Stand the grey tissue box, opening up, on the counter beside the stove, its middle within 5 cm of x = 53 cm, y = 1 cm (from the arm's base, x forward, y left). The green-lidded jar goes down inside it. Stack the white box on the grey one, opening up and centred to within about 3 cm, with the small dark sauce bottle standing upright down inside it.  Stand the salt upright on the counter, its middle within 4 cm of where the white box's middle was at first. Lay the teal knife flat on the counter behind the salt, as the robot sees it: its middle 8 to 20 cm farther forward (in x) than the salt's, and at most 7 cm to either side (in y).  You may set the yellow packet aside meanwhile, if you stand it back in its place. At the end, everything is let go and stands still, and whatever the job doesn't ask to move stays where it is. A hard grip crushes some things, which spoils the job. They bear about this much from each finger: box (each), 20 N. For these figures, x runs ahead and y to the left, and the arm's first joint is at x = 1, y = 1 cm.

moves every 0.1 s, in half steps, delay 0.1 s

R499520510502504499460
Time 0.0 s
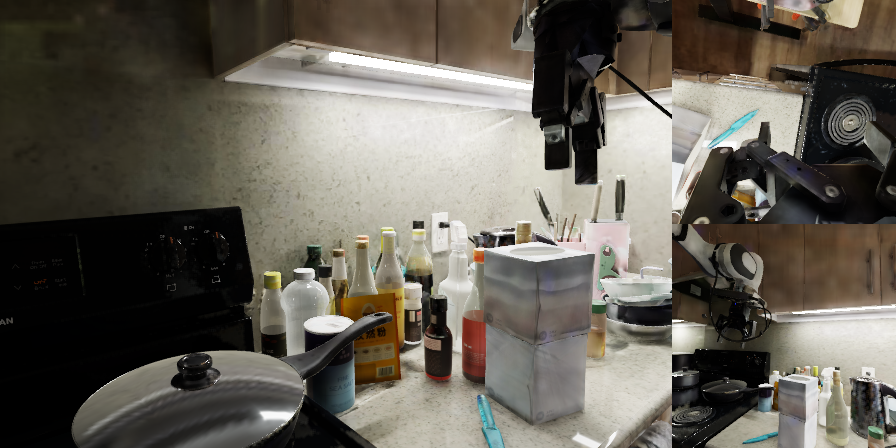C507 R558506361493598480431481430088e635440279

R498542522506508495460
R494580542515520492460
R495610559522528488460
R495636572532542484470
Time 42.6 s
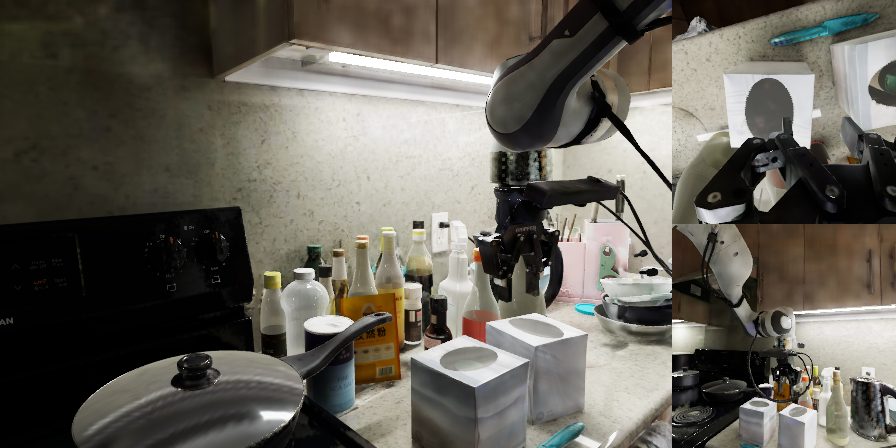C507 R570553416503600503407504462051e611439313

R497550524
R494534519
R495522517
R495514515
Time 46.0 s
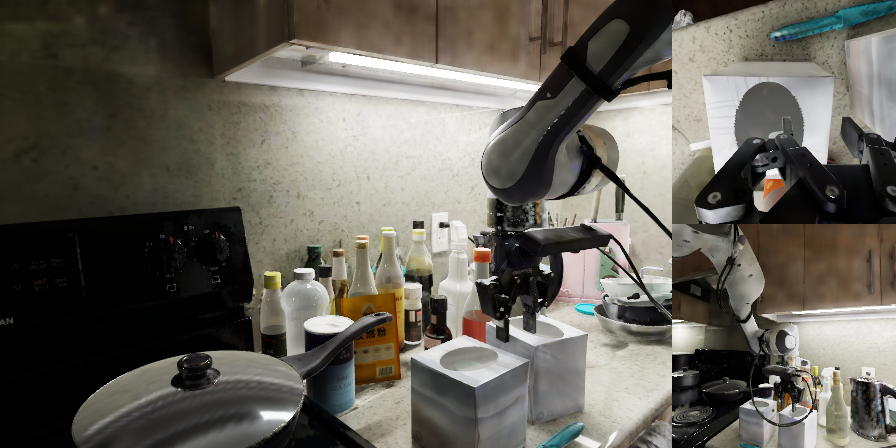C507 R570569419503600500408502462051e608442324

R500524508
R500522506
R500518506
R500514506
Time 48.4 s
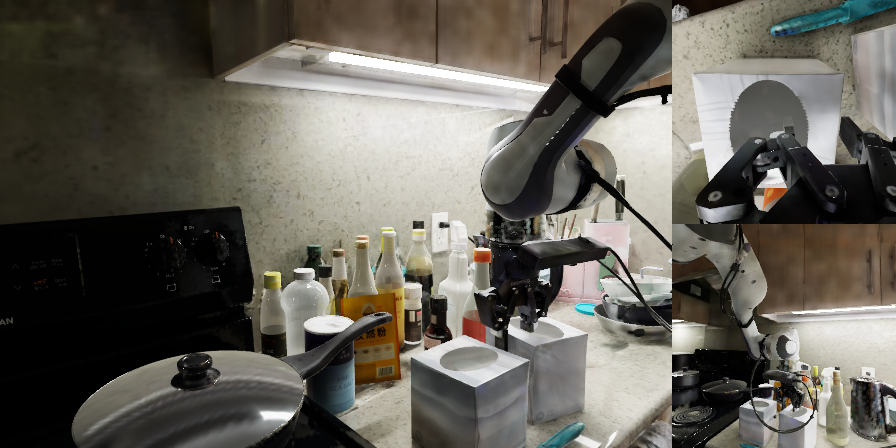C507 R570573420503600501407503463044e607444327

R501500498498500499487
hold
hold
hold
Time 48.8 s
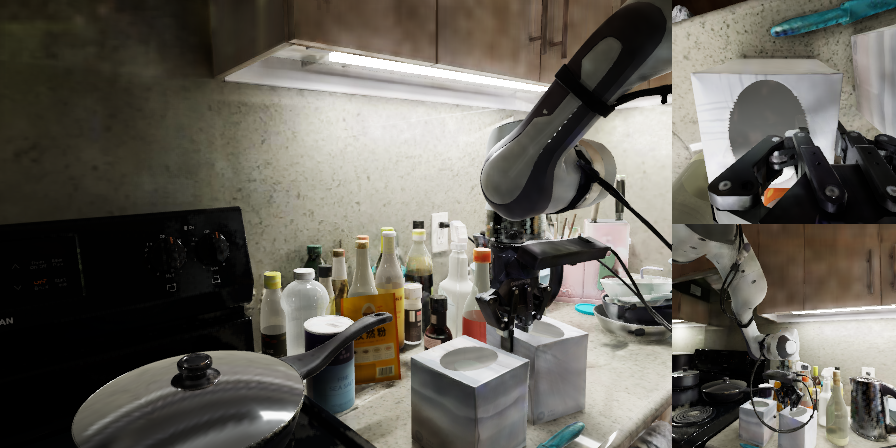C507 R570573420503600501407503463026e607444327

hold
hold
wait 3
R501482498
R501462498
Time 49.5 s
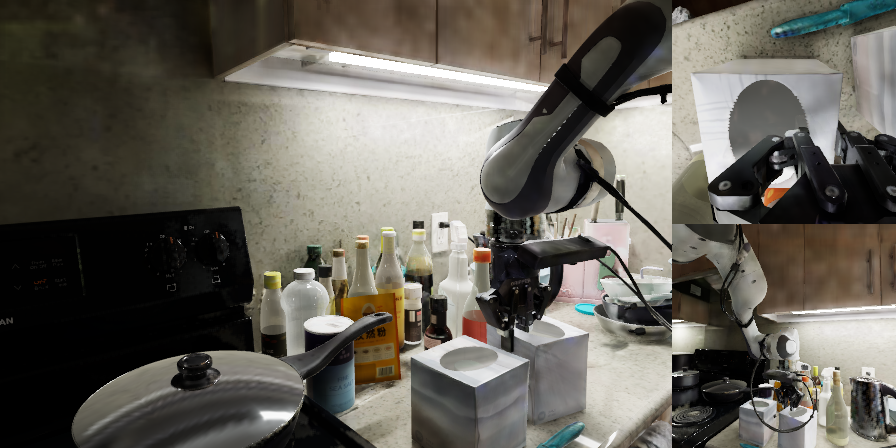C507 R570573420503600501407503463026e607443327

R503424490502496501500
R505390483502492501500
R501354467502486501500
R493332454501480502500
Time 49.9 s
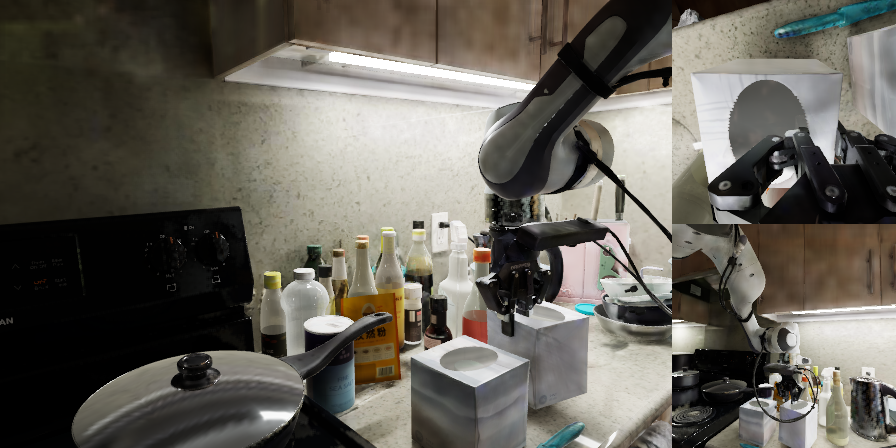C507 R570564420504600500408504462026e608442323

R466330440501478502500
R440336428501476504500
R408366416500476506500
R386392412498476506500
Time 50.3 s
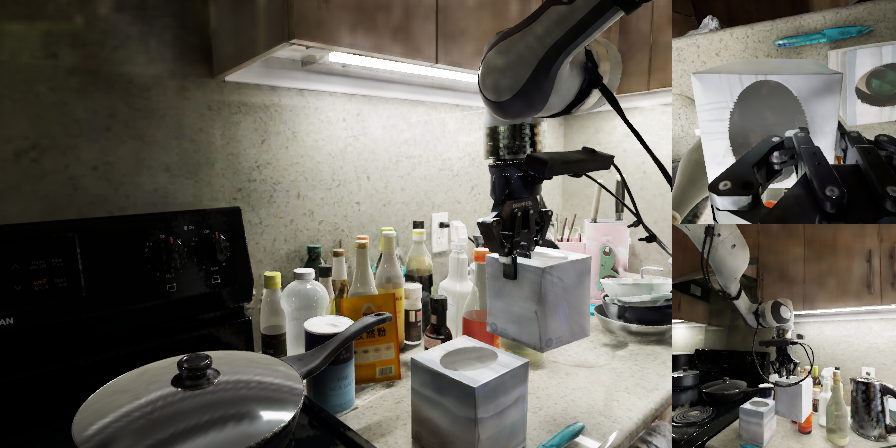C507 R566540414505600502412506453026e611438309

R375434409498480506500
R372464410499486504500
R386502420497494503500
R398526428
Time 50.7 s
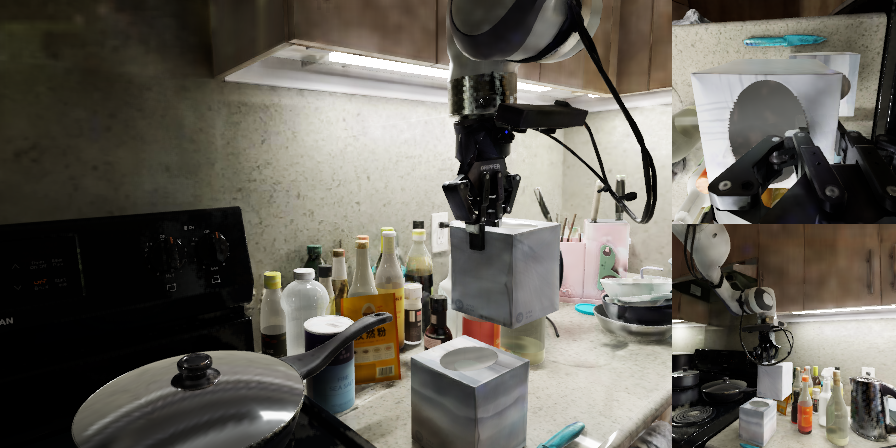C507 R549528401505600503417506444026e611437302

R426544447
R445558461496502505500
R465562479498504506500
R476558489500504506500
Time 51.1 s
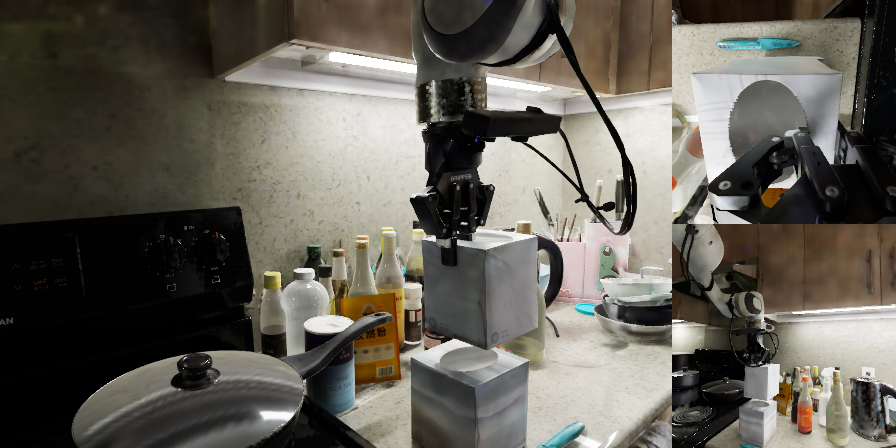C507 R538532393506600502418506444026e610437302

R483548493500502506500
R487538496500502506500
R487528496500502506500
R489524495502502507500
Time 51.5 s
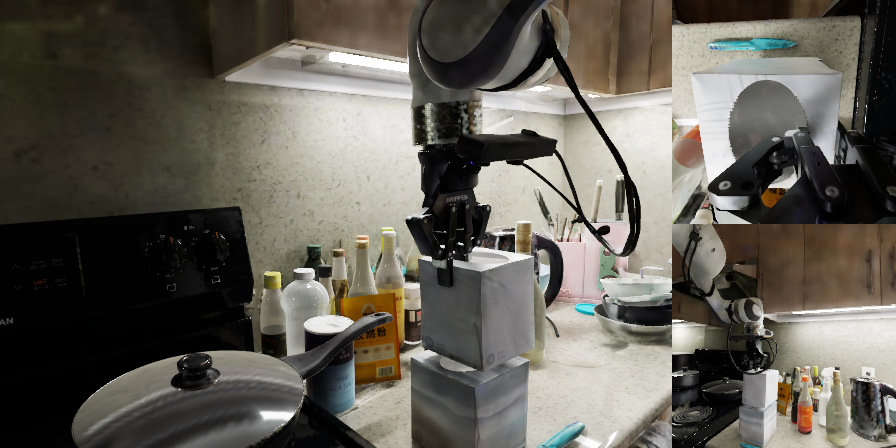C507 R537538393506600501417505444026e608438304

R489518495502502507500
R489516495502502507500
R489512495
R489510495
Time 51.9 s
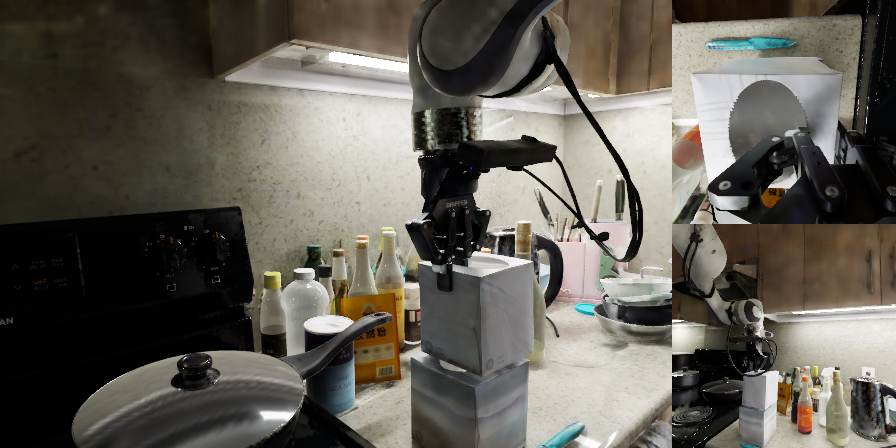C507 R537539393505600501417505444026e608438304

R489510495
R489510495
R492510493
R495506494
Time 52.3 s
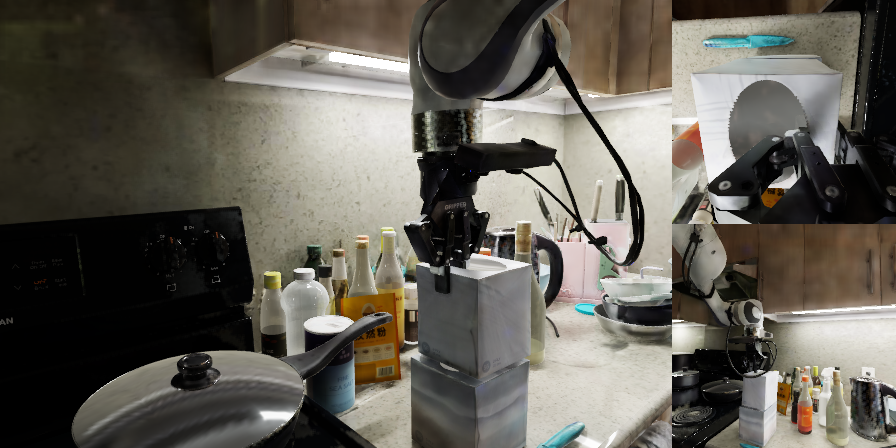C507 R536540393504600502417504444026e608438304

R499502496
hold
R502498499
R502498499
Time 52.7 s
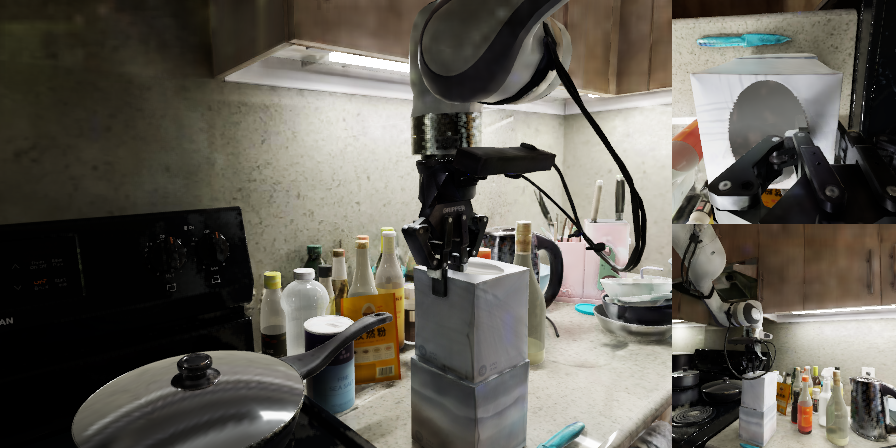C507 R535541392502600502417503445026e608438304

R504498499
R504498499
R502498499
hold
hold
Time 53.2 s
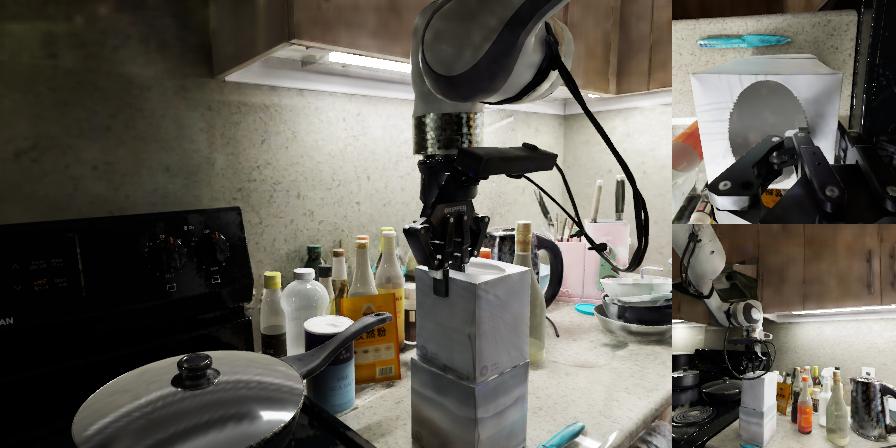C507 R536541392503600502417503445026e608438304

hold
hold
R499498502500498500516
R499498502500498500516
R499498502500498500514
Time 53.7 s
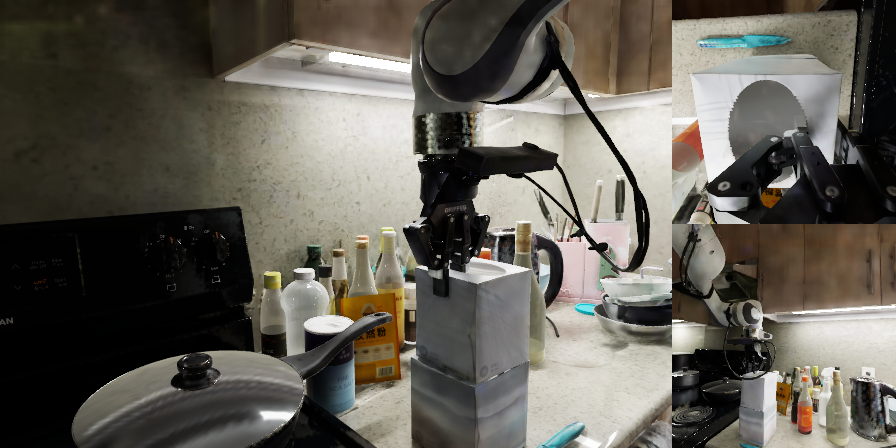C507 R536541392503600502417503445033e608438303

R500500500500498500505
hold
hold
hold
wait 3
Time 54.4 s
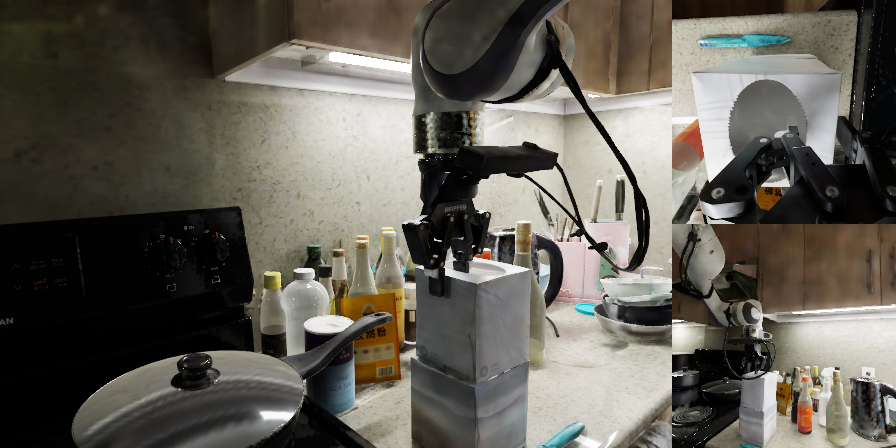C507 R536541392502600502417503445042e608438303

hold
R500478500
R500456500
R504436501
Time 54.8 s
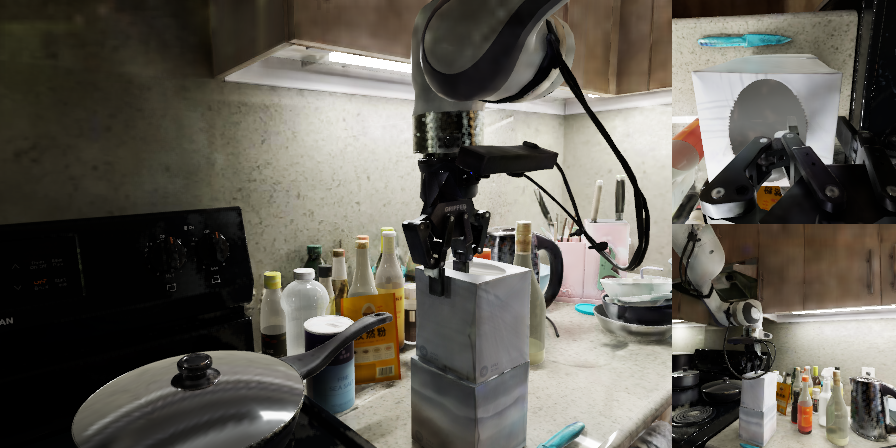C507 R536540392502600502417503444042e609437303

R510424503498498499500
R534416512496488501500
R559416520493476504500
R600432536489458507494
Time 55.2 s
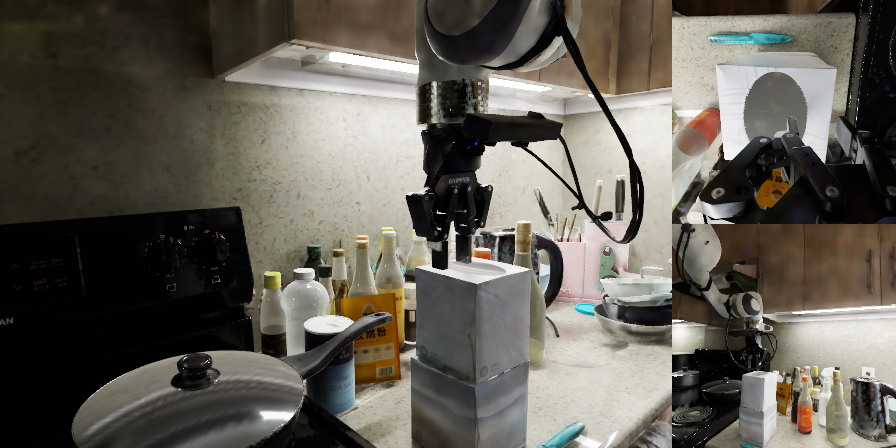C507 R538530393502600503419503441042e611437300

R632450548488446511494
R650488551487430515495
R657522547489420517500
R645568533489412522500
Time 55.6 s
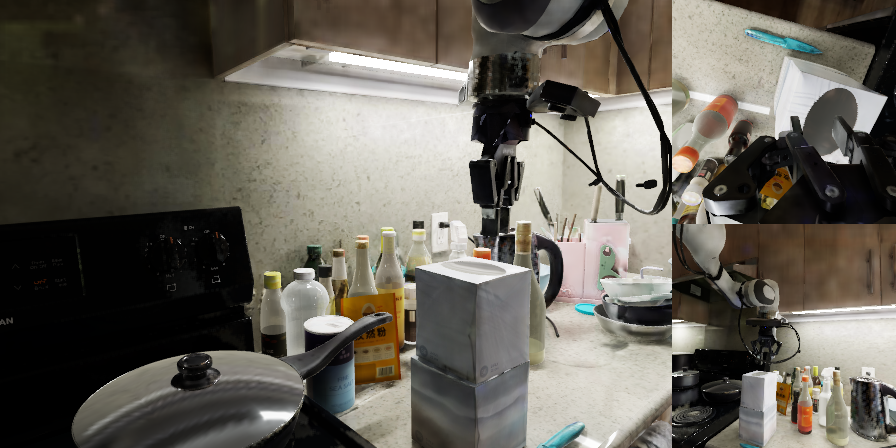C507 R557524401496600499440497420036e615437297

R627598521491408524500
R601628511496406528500
R581650507500404529500
R560668501502406530500
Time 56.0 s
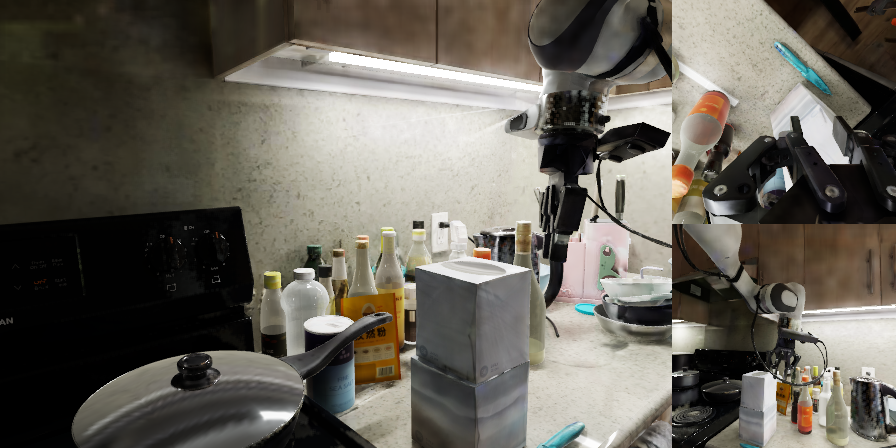C507 R579539404485598489491488401036e618437301

R546678499504408530500
R530674496506418529500
R520666496507426527500
R508646494506442521500
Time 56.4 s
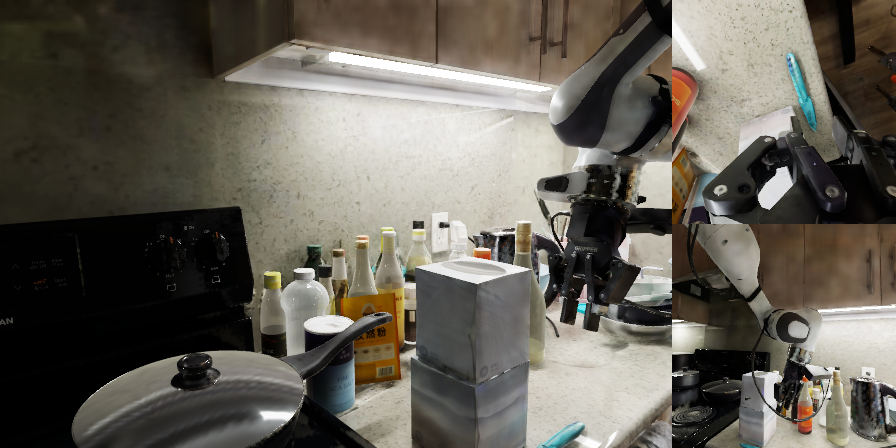C507 R585561402476596483531491405036e617438310

R499630496506452516500
R494604498505466512500
R490586499503474509500
R487564500503484505500
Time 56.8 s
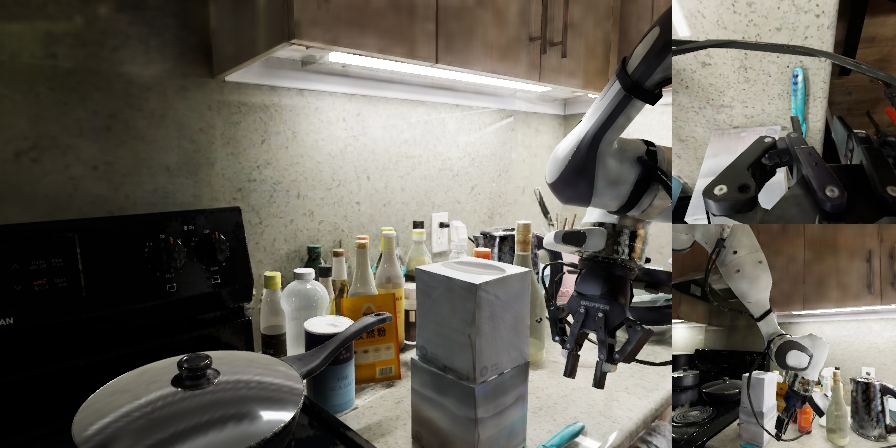C507 R585579399471594479554498416036e613441322

R485548502503490503500
R488530505502494501500
R492518506
R494512507
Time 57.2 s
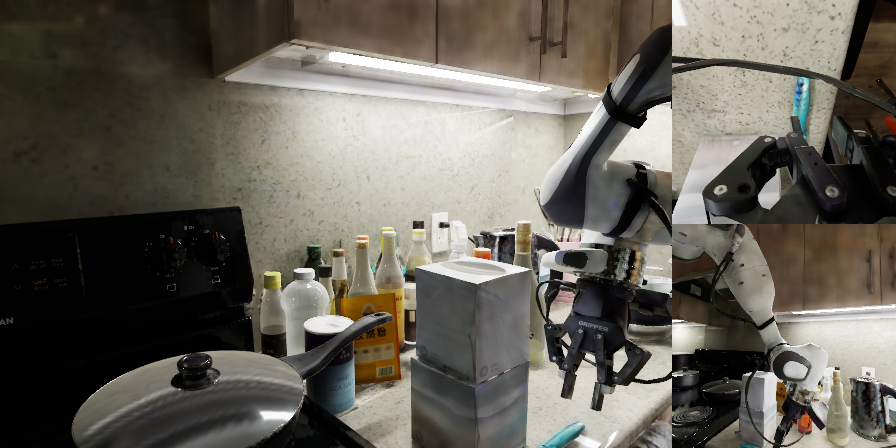C507 R584586399471593478558500419036e611443326

R494508507
R494508507
R494508507
R496508505
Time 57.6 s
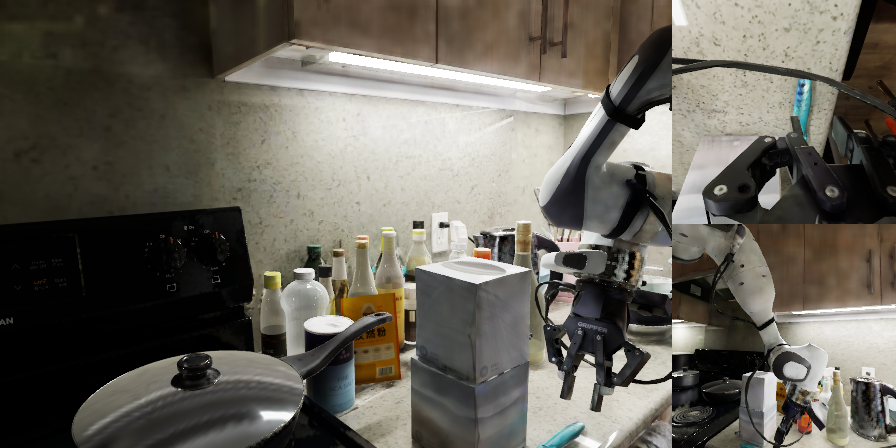C507 R584586399471593479559500419036e611443327

R496506505
R498502506
R500500506
R501498504
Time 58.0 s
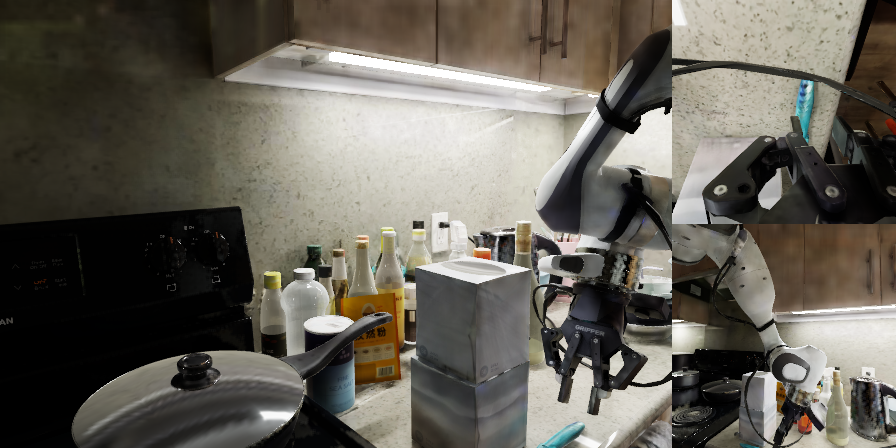C507 R583587399471593479559500419036e610443328

hold
hold
hold
hold
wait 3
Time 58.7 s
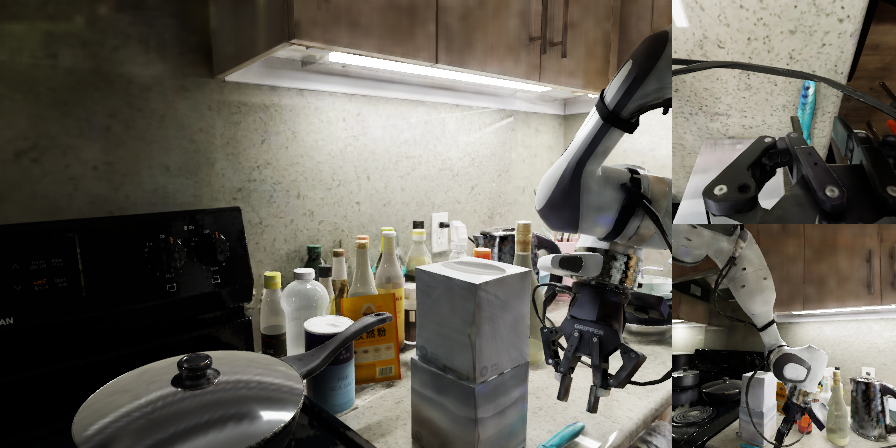C507 R583587400471593479559500419036e610444328

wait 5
R494520492
R487540488
R485552487
R487558488
R490552493
